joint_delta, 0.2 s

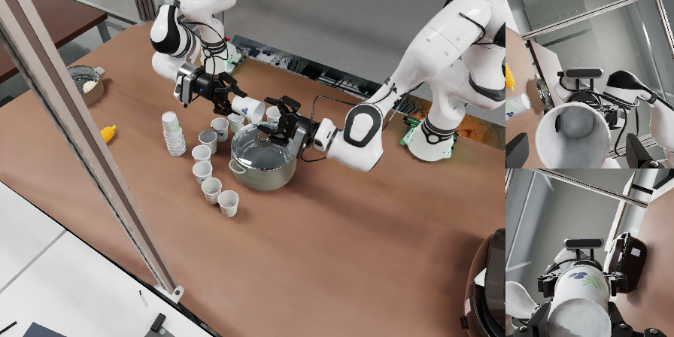R joints 63 10 -37 -126 116 107 -67, 488 -36 371, 8 100 0, 34 -3 -94, 55. L joints -12 12 -16 -125 -113 109 72, 492 38 375, 7 -100 7, -33 4 94, 89. Camera 1142 422 1090, -51 -33 -80, -53 85 -1

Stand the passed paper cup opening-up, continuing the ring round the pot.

R500500500500500500500460 L485511491515479530512501
